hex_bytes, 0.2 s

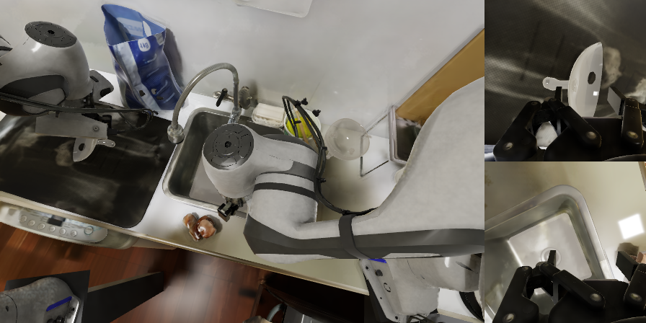R 40 599 141, 12 99 2, -62 9 -78, 89. L -431 613 333, -33 94 -7, -93 -34 -12, 70. Camera 885, 6 92 39, 100 -6 0

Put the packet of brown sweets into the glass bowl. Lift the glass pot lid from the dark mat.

7739567DC7E37CF842000800800800800800800368
